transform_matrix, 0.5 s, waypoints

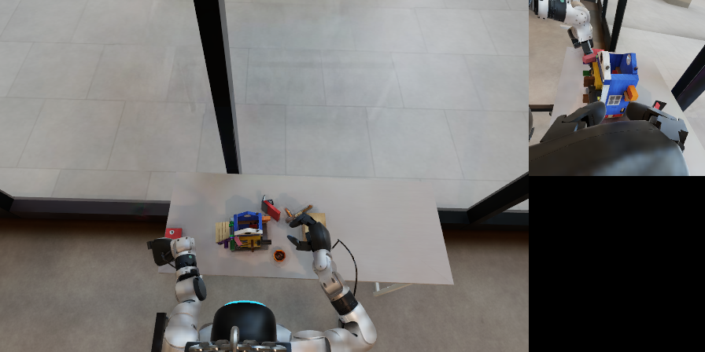R 318 -126 176, 25 87 -42, 96 -18 22, 24, tips -20 72 129, -21 101 123, -51 43 53. L 324 281 15, 49 2 -87, 0 100 2, 73, tips 22 34 128, 21 114 127, 47 33 51. Camera 31 -30 1110, 45 -1 -89, 0 -100 2
right matrix: -0.115 0.960 0.254 0.318 0.460 -0.175 0.870 -0.126 0.881 0.216 -0.422 0.176; gripper: 0.024; thumb: -0.020 0.072 0.129; index: -0.021 0.101 0.123; middle: -0.051 0.043 0.053
left matrix: -0.870 -0.004 0.492 0.324 0.005 1.000 0.019 0.281 -0.492 0.019 -0.870 0.015; gripper: 0.073; thumb: 0.022 0.034 0.128; index: 0.021 0.114 0.127; middle: 0.047 0.033 0.051

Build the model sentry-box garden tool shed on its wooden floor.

right matrix: -0.112 0.965 0.239 0.318 0.464 -0.162 0.871 -0.126 0.879 0.209 -0.429 0.177; gripper: 0.030; index: -0.020 0.100 0.122
left matrix: -0.872 -0.006 0.489 0.322 0.003 1.000 0.018 0.282 -0.489 0.018 -0.872 0.014; gripper: 0.008; thumb: 0.021 0.047 0.129; index: 0.019 0.105 0.127
